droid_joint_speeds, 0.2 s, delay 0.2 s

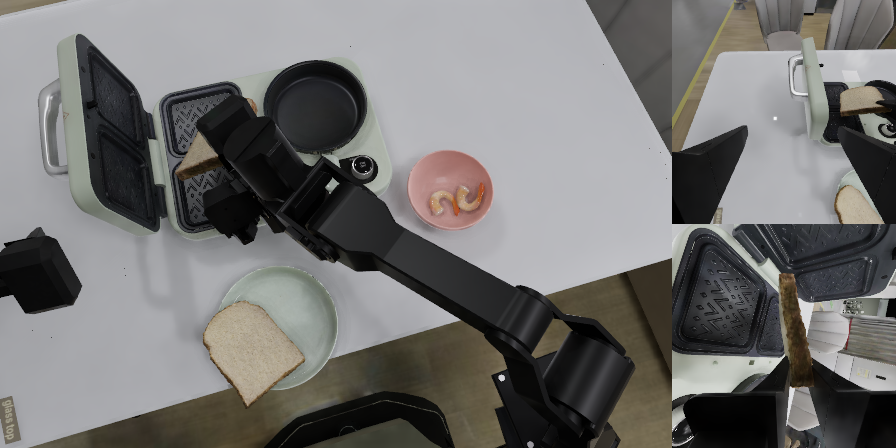R joints 39 116 98 -14 10 -84, 474 61 170, 75 40 -53, 46 26 85, 12. L joints 0 71 82 -50 0 0, 350 290 310, 77 -1 -64, -1 -100 1, 86. Camera 148 -2 766, 31 -7 -95, -23 -97 -1

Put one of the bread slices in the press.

[-0.05, 0.51, 0.61, -0.08, -0.01, -0.03, 0.87, 0.00, 0.00, 0.00, 0.00, 0.00, 0.00, 0.00]
